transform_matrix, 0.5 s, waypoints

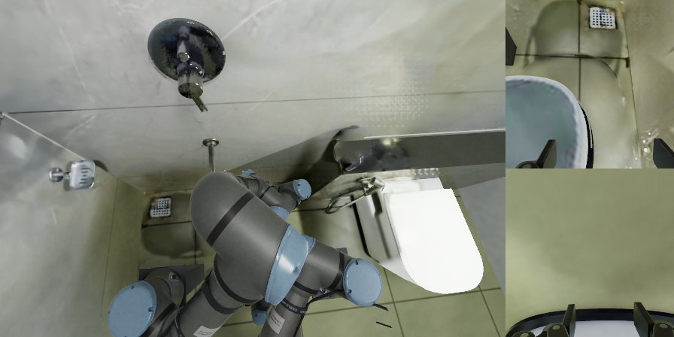R -28 -47 46, 54 0 -84, 0 100 0, 56. L 325 -63 456, 9 50 -86, 99 -1 10, 87. Camera 121 26 1457, 34 -9 -94, -9 -99 6
right matrix: -0.841 0.001 0.541 -0.028 0.000 1.000 -0.001 -0.047 -0.541 0.000 -0.841 0.046; gripper: 0.056
left matrix: -0.046 0.995 0.091 0.325 0.868 -0.005 0.497 -0.063 0.495 0.101 -0.863 0.456; gripper: 0.087

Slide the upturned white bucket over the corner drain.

right matrix: -0.841 0.000 0.541 -0.027 0.000 1.000 -0.001 -0.047 -0.541 -0.001 -0.841 0.046
left matrix: 0.218 0.976 -0.021 0.191 0.970 -0.214 0.113 -0.182 0.106 -0.045 -0.993 0.356
